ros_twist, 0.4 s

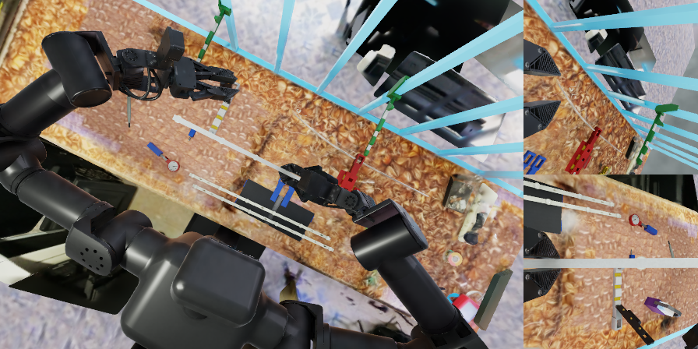R 325 -31 254, -5 65 -76, 100 10 2, 11. L 447 214 308, 46 -69 -57, -74 -64 18, 29. Camera 295 32 996, -1 -1 -100, 52 -86 0

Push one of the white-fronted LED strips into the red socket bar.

right_twist: {linear: {x: 0.033, y: 0.018, z: 0.029}, angular: {x: 0.34, y: 0.05, z: -0.01}}
right_gripper: {position: 0.000}
left_twist: {linear: {x: -0.022, y: -0.049, z: -0.012}, angular: {x: -0.16, y: -0.08, z: -0.29}}
left_gripper: {position: 0.030}
